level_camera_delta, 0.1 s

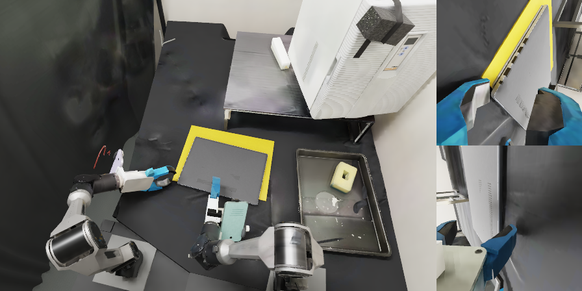R -8 912 362, 11 63 77, -10 77 -62, 98. L -175 919 426, 72 53 44, 40 -84 37, 49. Camera 969, 1 85 53, 100 -1 0

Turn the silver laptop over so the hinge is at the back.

R502513496504501500492 L503505503501501501499
